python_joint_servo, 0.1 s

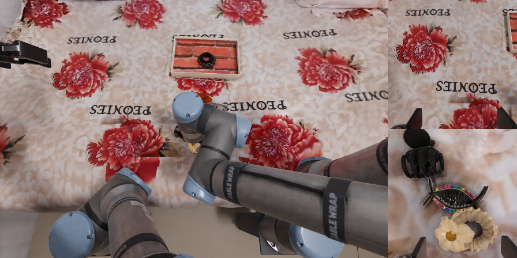R joints -24 -93 -130 -50 86 85, 300 -9 58, 4 -8 -100, -33 -94 7, 87. L joints -43 -53 -111 -85 71 42, 370 374 419, 47 2 -88, 2 -100 -1, 88. Camera 60 1 763, 39 0 -92, -1 -100 0
right.servo_j([-0.425, -1.623, -2.268, -0.880, 1.504, 1.481])
right.gripper.move(0.087)
left.servo_j([-0.758, -0.923, -1.938, -1.490, 1.236, 0.731])
left.gripper.move(0.088)

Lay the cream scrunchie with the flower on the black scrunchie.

right.servo_j([-0.421, -1.621, -2.275, -0.877, 1.504, 1.487])
right.gripper.move(0.088)
